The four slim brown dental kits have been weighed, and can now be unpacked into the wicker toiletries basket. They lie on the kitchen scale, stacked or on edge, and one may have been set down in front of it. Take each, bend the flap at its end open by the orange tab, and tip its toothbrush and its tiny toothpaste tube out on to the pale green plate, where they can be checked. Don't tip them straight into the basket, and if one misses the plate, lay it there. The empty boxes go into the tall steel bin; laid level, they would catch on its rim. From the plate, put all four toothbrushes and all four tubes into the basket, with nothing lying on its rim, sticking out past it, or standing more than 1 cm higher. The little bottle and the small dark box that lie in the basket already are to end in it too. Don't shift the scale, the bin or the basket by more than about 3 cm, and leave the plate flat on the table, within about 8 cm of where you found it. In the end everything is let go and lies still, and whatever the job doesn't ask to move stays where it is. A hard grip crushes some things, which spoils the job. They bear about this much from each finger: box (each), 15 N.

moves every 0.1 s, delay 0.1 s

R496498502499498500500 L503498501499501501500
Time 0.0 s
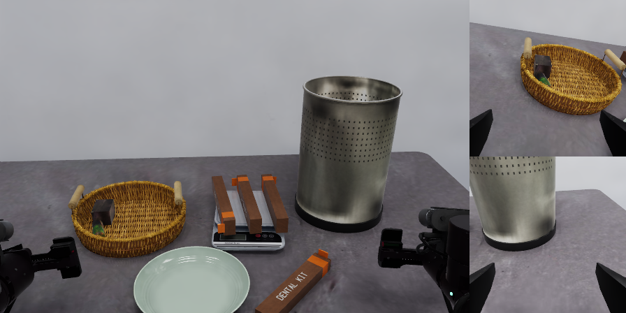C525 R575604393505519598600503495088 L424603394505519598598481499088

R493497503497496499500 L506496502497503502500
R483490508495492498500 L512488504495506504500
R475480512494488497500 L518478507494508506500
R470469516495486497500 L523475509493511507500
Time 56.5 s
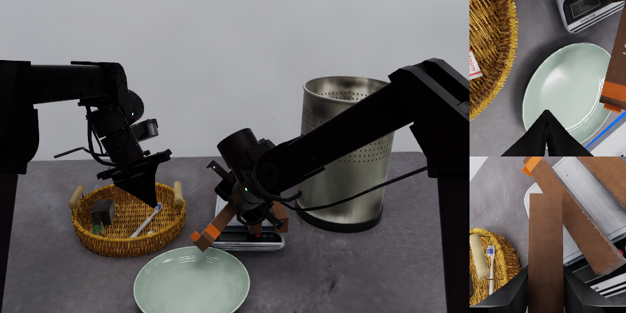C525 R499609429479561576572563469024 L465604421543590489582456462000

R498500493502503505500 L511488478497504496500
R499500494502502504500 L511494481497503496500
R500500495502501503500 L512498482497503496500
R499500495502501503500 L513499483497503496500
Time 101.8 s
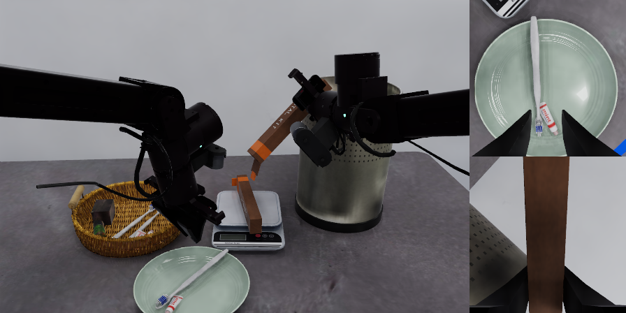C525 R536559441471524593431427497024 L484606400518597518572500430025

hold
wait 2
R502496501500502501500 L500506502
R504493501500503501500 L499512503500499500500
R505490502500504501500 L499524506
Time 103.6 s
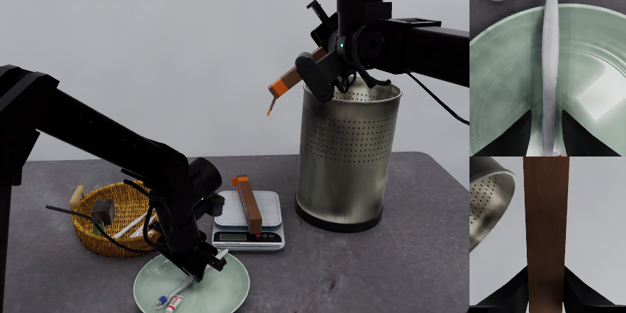C525 R550533446502522598438424519024 L484632405518596520575500434025

R526478508498512497500 L500503499500500500486
R529481508498512496500 L500502499500500500487
R530484509498512496500 L500502500500500500494
R532489510497512494500 L500501500500500500490
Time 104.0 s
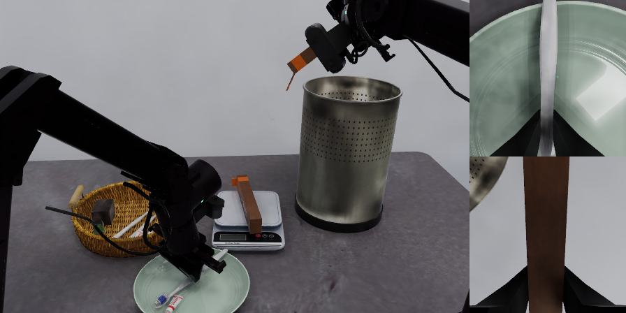C525 R559523450519522596440425529024 L484632405518596520575500434010

R533494510497512494500 L501501500500500500490
R521498506498507495500 L501501500500500500491
R518501506499506495500 L500497500
R518501507499506495500 L500495500
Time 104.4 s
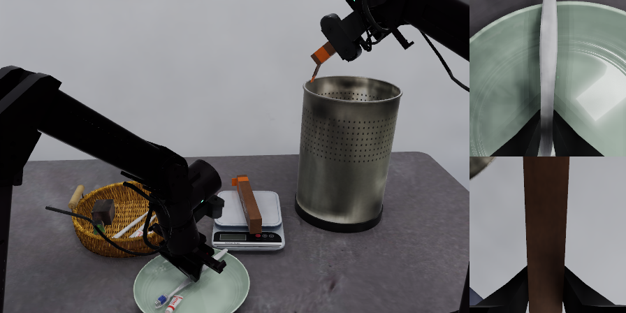C525 R569520453532522592440430538024 L484632405518596520575500434009

R520501507500506495500 L500494499
R514501505500504496500 L501488499
R510500504501503497500 L501486500
R507503504500503497500 L500486499
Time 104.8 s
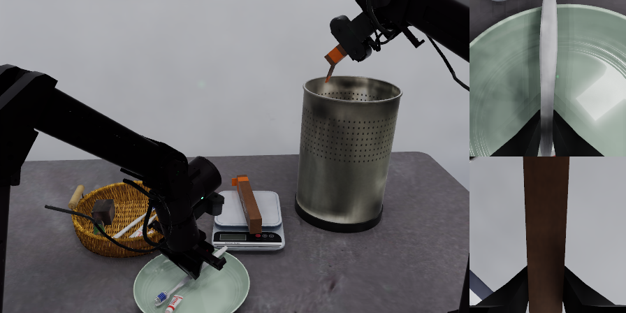C525 R575520455539521590440432542024 L484630405518596520575500434009

R506503504500502497500 L499489499
R506503503 L500490499
R504503503 L500493499
R502503503499501498500 L500493499
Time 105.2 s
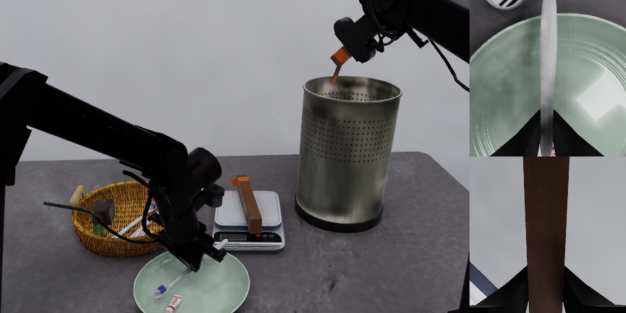C525 R578520456542519589440433543024 L484627405518596520575500434009

R502503503 L500491499
R503503503 L500490499
R502501501 L500493499
L500497499
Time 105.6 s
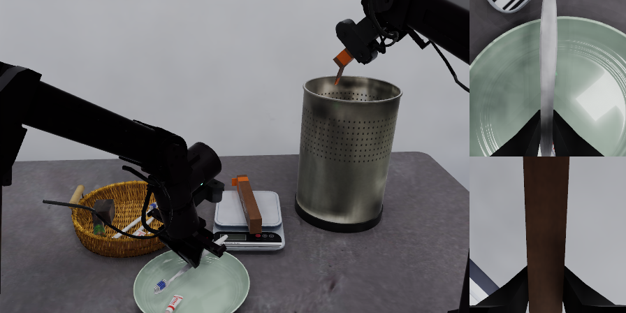C525 R579521456543520588439434545024 L484624405518596520575500434009

R499501502 L500498499
R499501502 L500498500
R499501501 L501498500
R499501501
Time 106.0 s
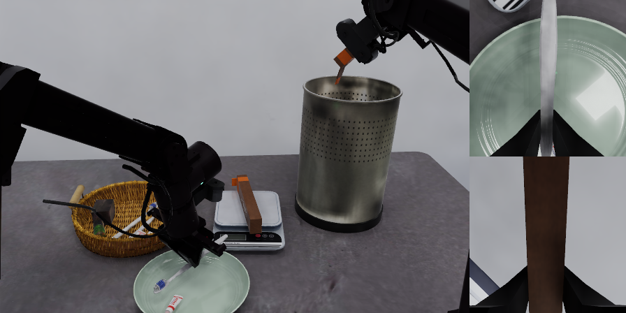C525 R579521457544519588439434544024 L484624405518596520575500434009

R499502501
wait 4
R498504502498501500500 L498495504
R497508503496501500500 L495490508501498499491
R494516504491500499500 L490485518503497498491
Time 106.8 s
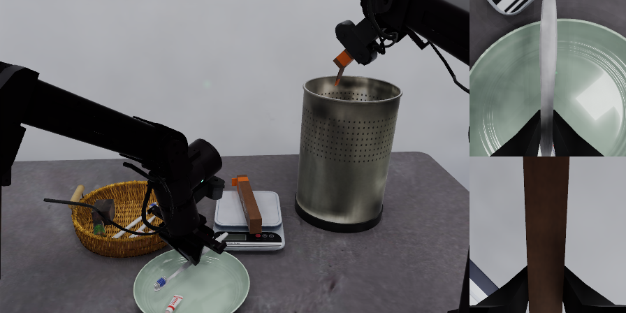C525 R578522457543520588439435545024 L484623405518596520575500434009

R494520504488501499500 L486482525503496497491
R495520504489501500500 L487483525503496497491
R494522504488501500500 L486485525502497498491
R494522505488501500500 L486486526501497498491
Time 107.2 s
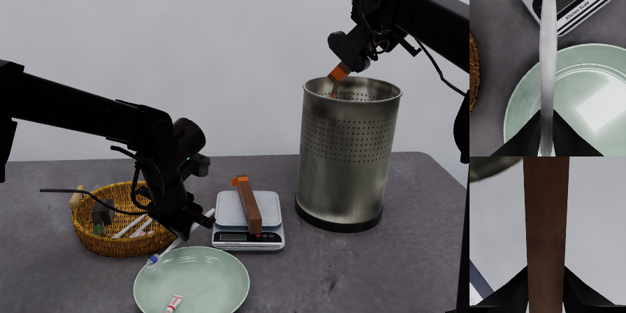C525 R576529460543531584437443553024 L478616415519595526580501440009

R493524505487501499500 L483487529501496498491
R496517502491501499500 L489494517
R496516501491501500500 L489495517500499499491
R496515502491502500500 L487493523499498498491
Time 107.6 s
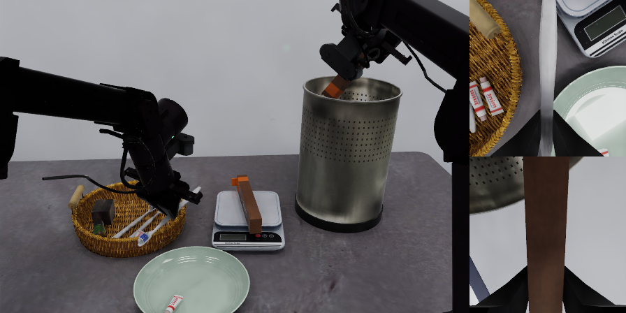C525 R573536463544542580437452560024 L472611424519594530583501444009

R494520503489501499500 L482491531500496498491
R496516501491501499500 L488495519
R498510499494501500500 L488500516499499500491
R499505499496501500500 L484501522498498500491
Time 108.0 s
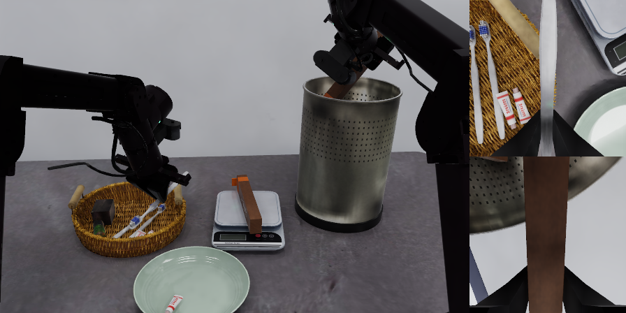C525 R571541464544550574436459565024 L466608434518593531586501448009

R499507500496501500500 L478500530498496499491
R499507500497501499500 L485501519498497499491
R499504499498501500523 L487509515497498500491
R500501498499501500523 L484515517497498500491
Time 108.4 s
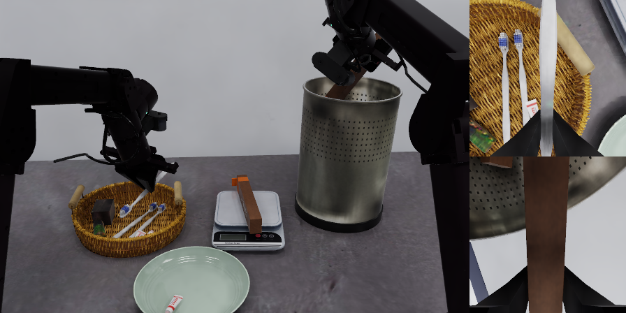C525 R571543465545552573437461567028 L459607443516594531589500453009

R500501498499501500514 L479518521497496501491
L481526515496495501491
L487533509496496502491
L489536505496496502491
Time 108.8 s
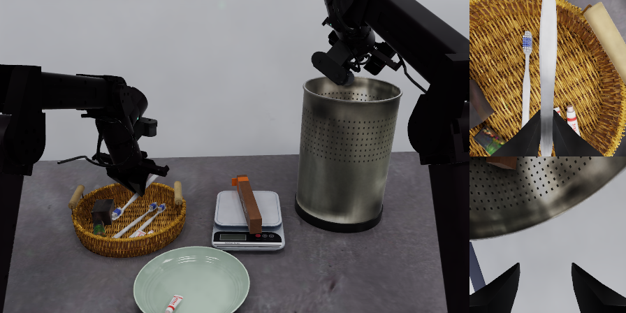C525 R571543465545553572437461567045 L451615449514595528591499459009

L492534503497496502491
L495531502497496502491
R499494497 L499525501
R497488493 L500521501
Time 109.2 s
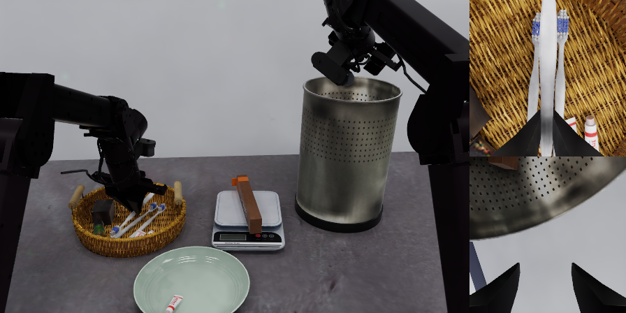C525 R571543464545553572437462568045 L449626449510597524593500463009

R492488488502504505500 L501514501
R488491485504507509500 L501510501
R482501482504510514500 L501507499500500500514
R478506481505512516500 L501506499500500500511
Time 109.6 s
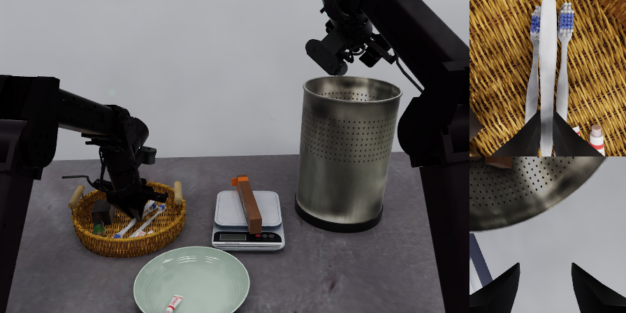C525 R567538460545553572444454569045 L449630450509597524593500463010

R476511481505513517500 L501505499500500500508
R476513482505513518500 L500503500
R477515484505513518500 L500500500
R476517485505513518500 L500497500
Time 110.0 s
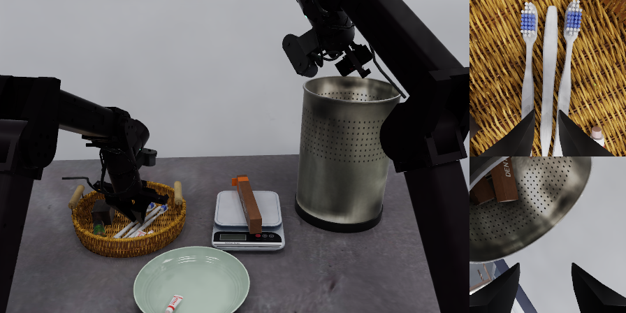C525 R558542453544559568466441573045 L449631449509596525593500463019

R476519486505513518500 L500489500
R476520487504513519500 L500481499
R476522488504513519500 L501474496499502500500
R475524489504513520500 L503472492498502500500
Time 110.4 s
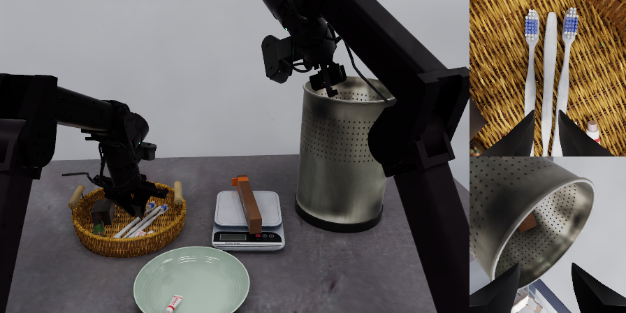C525 R548549447541564565491432573045 L449626450509596525593500463019

R475525491504512520500 L506474481497503501512
R475523492504512520500 L509477473497504501512
R475523493504513521500 L511482468498504501506
R475525493503513521500 L512487465497503501500
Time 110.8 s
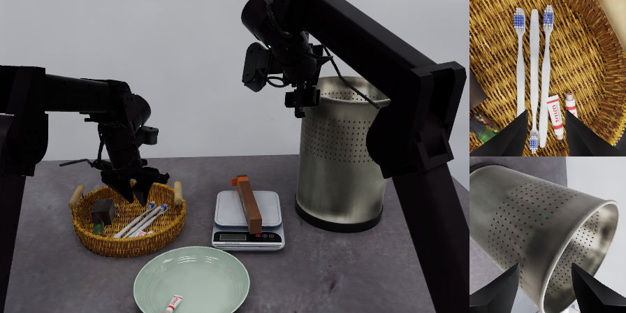C525 R539558443535571561518431570045 L452616443510597523592500460031

R484516496502508514500 L506494478
R485515497503508514500 L506495477498502501500
R482519497503510517500 L508496470
R485515498502507513500 L508496478
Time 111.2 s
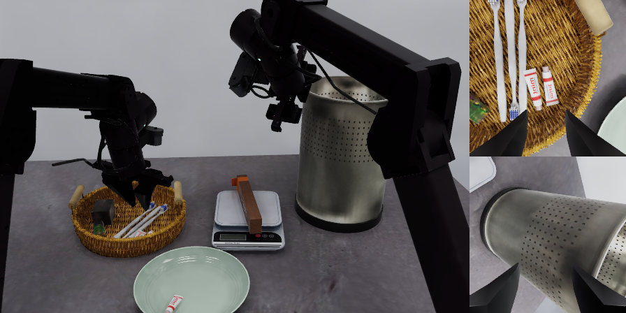C525 R533566440530576558538435565045 L455612433509598520590501457031

R484517498501507513500 L510496478499502500500
R482521498502510516500 L509498471498502500500
R485516498501507513500 L508498477
R484517499501508514500 L509499477499502500500
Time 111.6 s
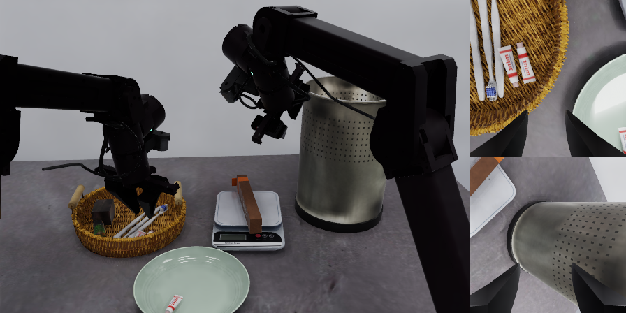C525 R527574439523579556555442560045 L459610424509598519589501454031

R483521499502510516500 L509501471498502501500
R486517500501507512500 L508500478
R485517500501508513500 L509500477499502500500
R484522501501510516500 L509502470499501501500
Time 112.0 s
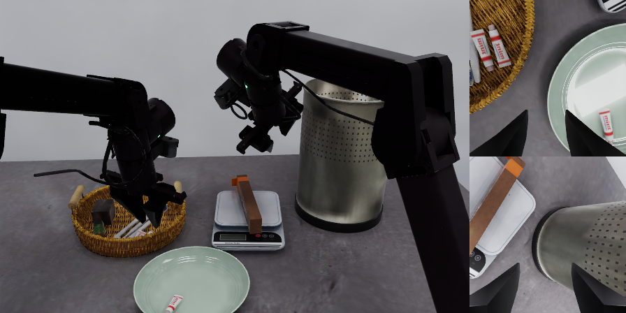C525 R522581438517582555568450553045 L463610415509598517588500452031

R487518500500507513500 L508501477
R487517501500508513500 L508502478499501500500
R485521502501510516500 L508505472499502501500
R488517501500508512500 L508503478
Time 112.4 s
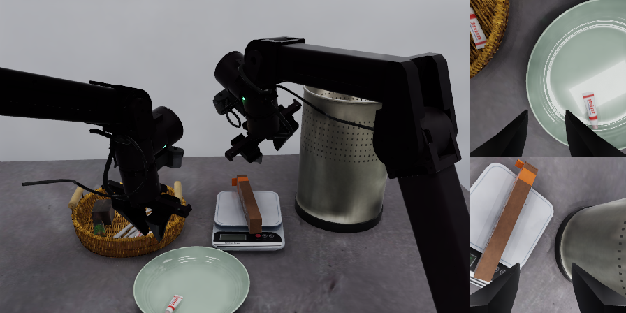C525 R518589438510584553581462545045 L466611405509598516586501450031

R488518502500508513500 L508505479499501500500
R487521503501510515500 L508509475499501501500
R490518502500508512500 L508507479
R492515504500508511500 L507509484500501500500
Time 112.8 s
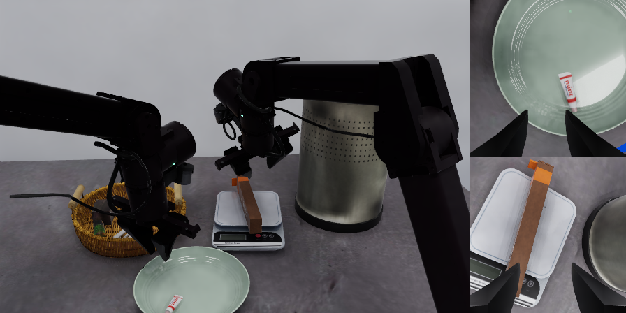C525 R513597438503586551590476536045 L471613395508599514584501447031

R493517505500509512500 L505512485500501500500
R493520504499509512500 L505513484
R495512503500505507500 L503507492
R496510503500504506500 L502506497
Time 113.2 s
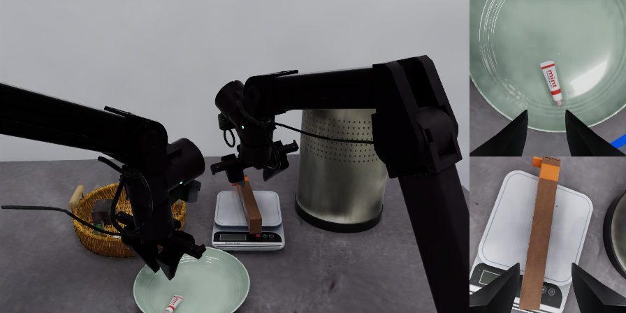C525 R511603438497587550596488527045 L473617389508599513584500445031

R497510503500505507500 L502508497500500500500
R498511502499505507500 L501509496
R499510503500504506500 L501508497500501501500
R498509503500504505500 L501507498
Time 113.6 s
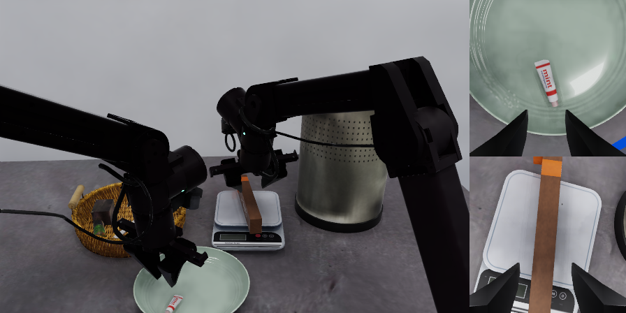C525 R510606439494587549598495521045 L473620388508599513583500445031

R498505502500502503500 L500505499
R499505502500502503500 L499505499
R500508502500503504500 L499506500
R500508502500503504500 L499507500
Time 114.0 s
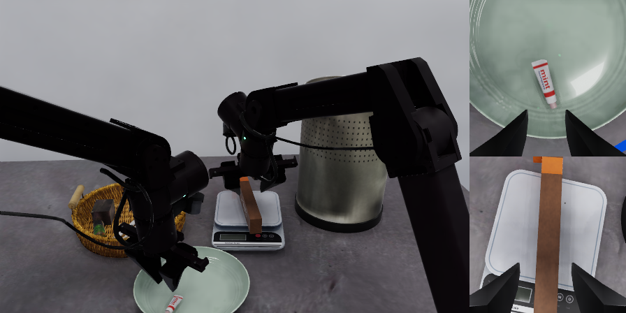C525 R509609439492587549598499518045 L474621388508599513583501444031

R500504503500502503500 L499504500
R500502502 L499502500
R500501501
hold
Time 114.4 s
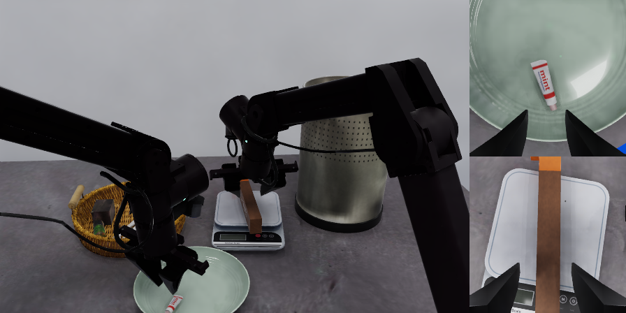C525 R509610439491587549599501515045 L474622388508599513583501444031

hold
hold
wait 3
R501506504 L501505500499499500500
R501510507500501500500 L501509499499497500500
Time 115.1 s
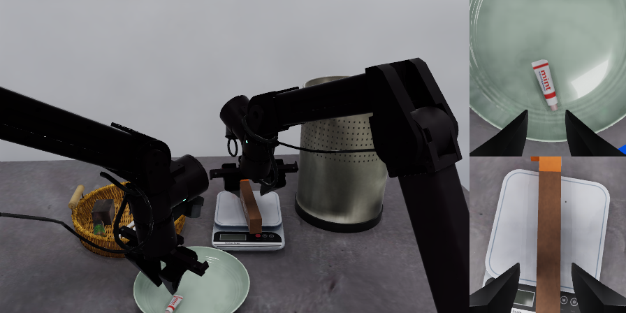C525 R509610440491586550599502515045 L474623388507599513583501445031

R501517507 L502517499500493500500
R500521506 L502522500500490500500
R499520506 L502520502500492500500
R499517505 L502516503501496499500
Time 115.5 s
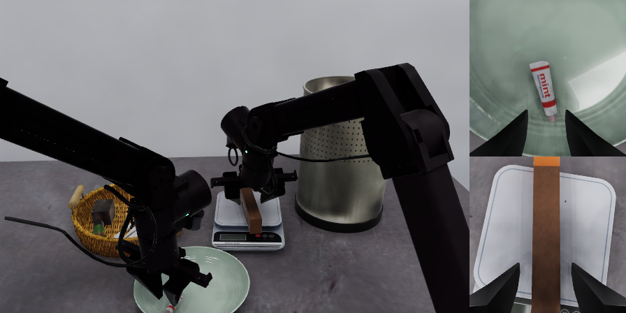C525 R509617442492587549599502514045 L474630387505599512587501451031

R499512504 L502511502
R499509503 L501508502
R499505502500500500495 L501505502
R500502500500500500495 L500504501
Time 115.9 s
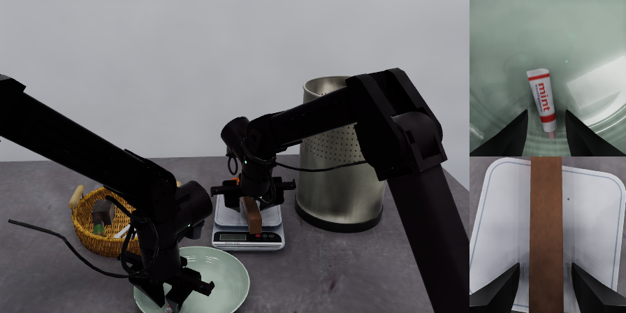C525 R509622443491587549599502513045 L474634388506599513588501453031

R500500500500500500490 L499503500500499500469
R500499500500500500490 L499503500500499500468
R500499500500500500490 L498503500500499501482
R500499500500499500490 L497502500500500502491
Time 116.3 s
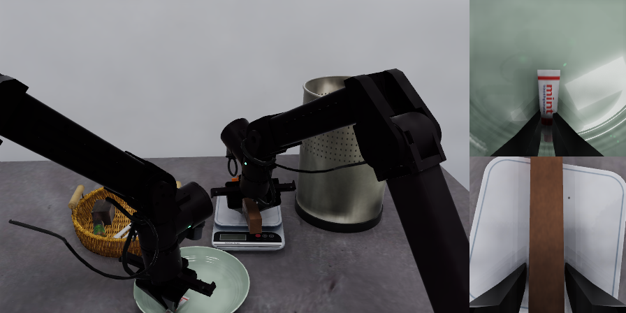C525 R509622443491587549599502513032 L475634388507599514589500453009

R500499500500500500490 L497502500500500502491
R500499500500500500490 L497502500500500502491
R500499500500500500490 L497498500
R500499500500500500495 L497494500
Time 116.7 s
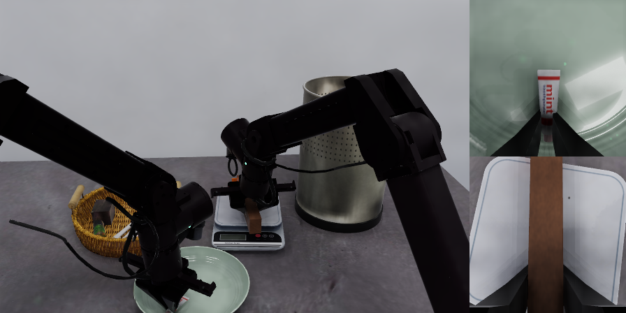C525 R509622443491587549599502514024 L475634388507599513589500454009

R500499500500500500495 L497484500
R500499500500500500495 L500475501
R500495500500500500505 L501477501
R500491500 L500484499
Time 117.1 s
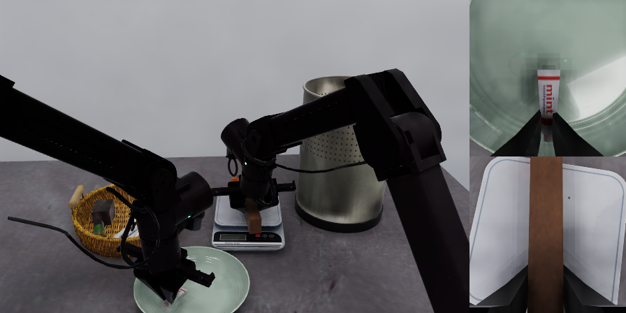C525 R509622443491587549599502514024 L474629388506599514589501454009

R500485501 L499492498
R499482501 L500495499
R499483501 L501497499
R500487500 L501497500
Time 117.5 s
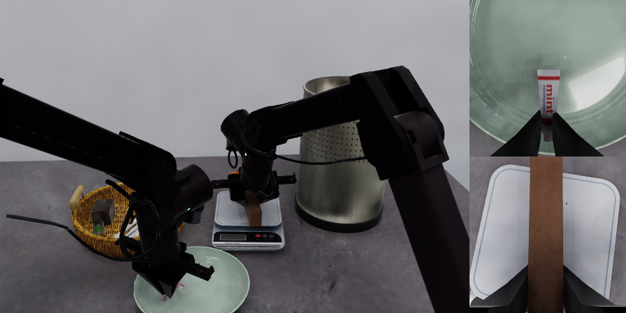C525 R509617443491587549599502514024 L474626388505599513589502454009

R500492500 L501497500
R499492500 L501497500
R499491500 L501498500
R499490500
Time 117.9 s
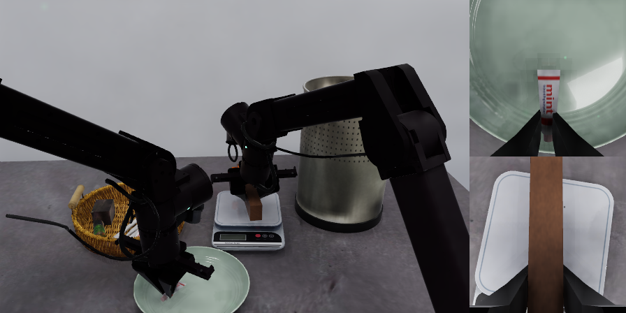C525 R509614443492587549599502514024 L474626388505599513589502454009

R499491501
R499492501
R499495500
R499498500
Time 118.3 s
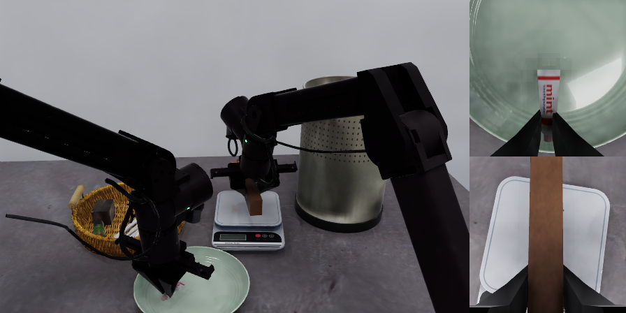C525 R509612443492587549599502514024 L474626388505599513589502454009

R499498501
R499498501
R499498501
R499498501
R499499500
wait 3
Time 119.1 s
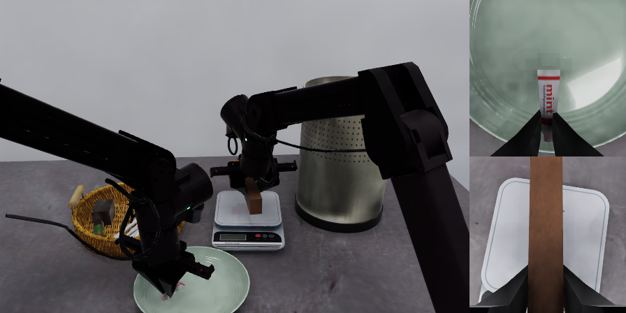C525 R509611443491587549599502514024 L474626388505599513589501454009

hold
R500499500501498499500 L498494502
R500498500501497499500 L496487504
R500498500501496499500 L486486514497502501491
R500499500500495499500 L477488521494505502491
R500499499500495499500 L474492522493506503491
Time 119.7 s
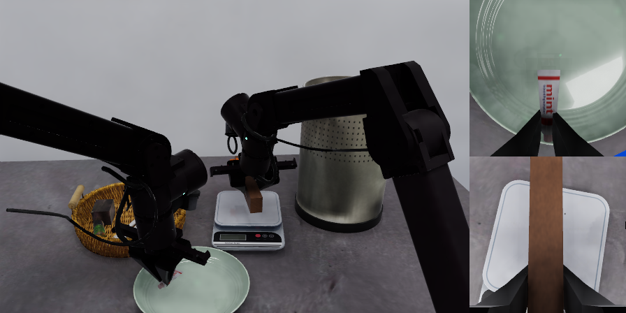C525 R509610443490586550599501517024 L471621392506599512589500454009

R501498499500494500500 L476496521493508503491
R501496499500493500500 L477498524493508503491
R501496499500493499500 L475499527494507503491
R500498499500495499500 L483500517495505502491
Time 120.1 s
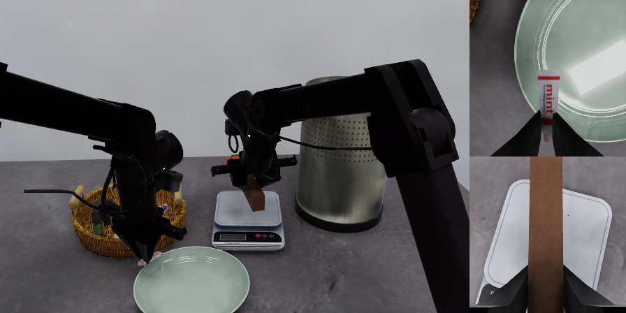C525 R509609443487586549597501524024 L462619402503600504586499448009

R500499498500494499500 L485501518496505501491
R501499496500492499500 L483501524496505501491
R501498496501491500500 L479501531496504501491
R500498498501494500500 L485502519497503501491
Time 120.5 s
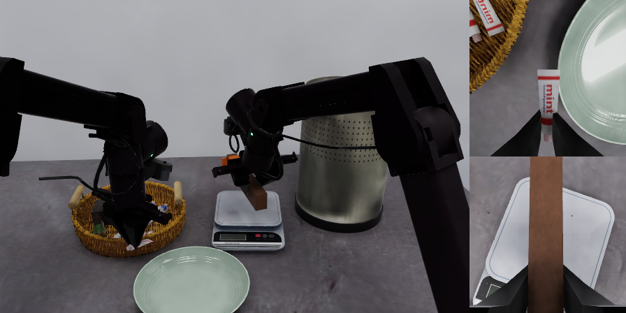C525 R509608442484586549595499532024 L455619412502600500583498445009

R499498498501494500500 L487502519498502500491
R500499496500492499500 L486502526
R499498496500491499500 L483502534
R500499498500493500500 L488502521
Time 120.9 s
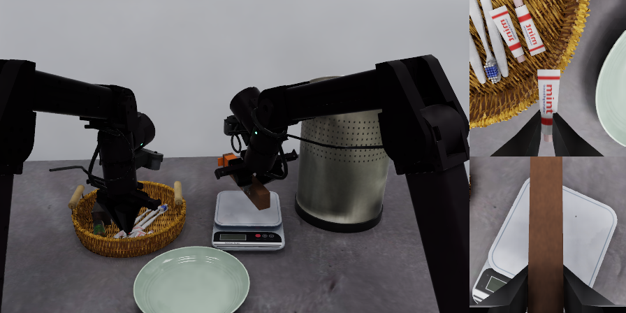C525 R509607441481585548592498540024 L449618422502600500583498444009

R500500497501493500500 L491503521499501500491
R500500495501492500500 L491503527500500500491
R499499495501491499500 L488504535502498499491
R500499497500494500500 L490503522
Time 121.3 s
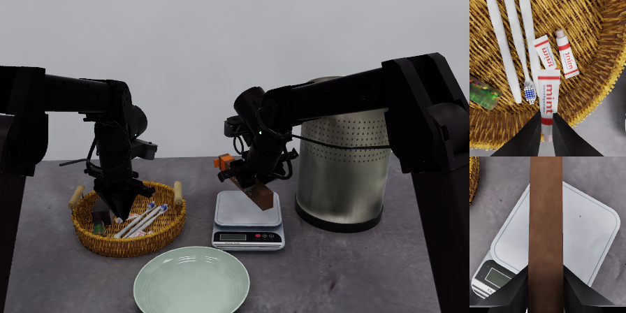C525 R510607439477585547588497548024 L445619433503600501584498445009

R500500497500494500500 L494504522501498499491
R500501496500493500500 L496505529503497498491
R499500495501491500500 L495507536504496497491
R499500496501493500500 L495506525502497498491
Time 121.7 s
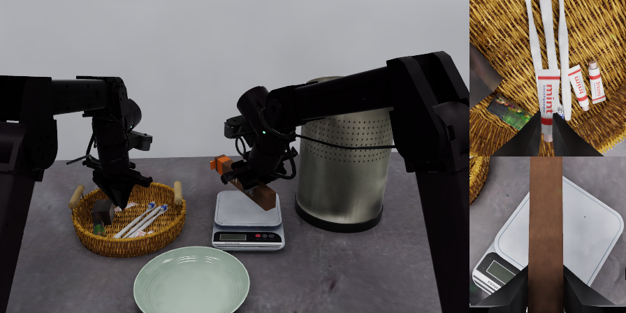C525 R510606438474585546583496555024 L442619444504600506586500448009

R499500496501493500500 L498511522502497498491
R499500495501491500500 L502516527503496498491
R500500495500490500500 L502519530503496497491
R500500494501489499500 L500525521501497498491
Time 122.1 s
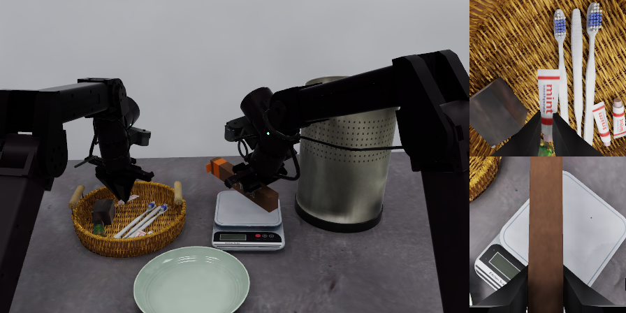C525 R510606436471585544578494563024 L441622455505599512588501452009

R499501492501487499500 L500530511
R498501490501486499500 L501528505
R498501491501485500500 L501523502
R498501491501485500500 L501516501
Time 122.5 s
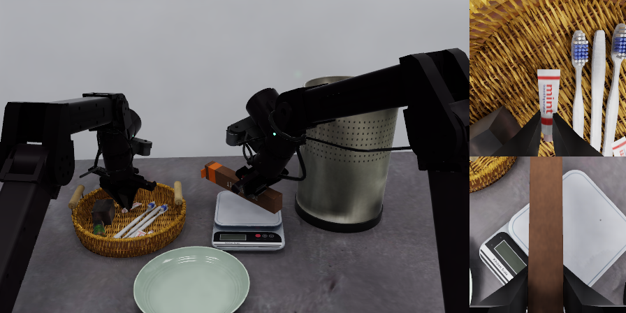C525 R511606433466585541567492574024 L441630459506599512589501454009

R499501491501485499500 L501512501
R498501490501485499500 L501509500500500499514
R498502490501485499500 L501508499499500499511
R499503489501485500500 L500505500499500499507
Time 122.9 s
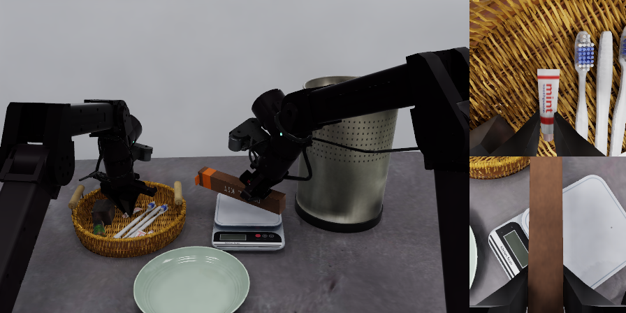C525 R511606431461585536553489584024 L441633459506599513589501454015

R499502489501485500500 L501503501
R498501490501485500500 L500498499
R498501490501485500500 L500492498
R499503488500485499500 L500480493503500499500
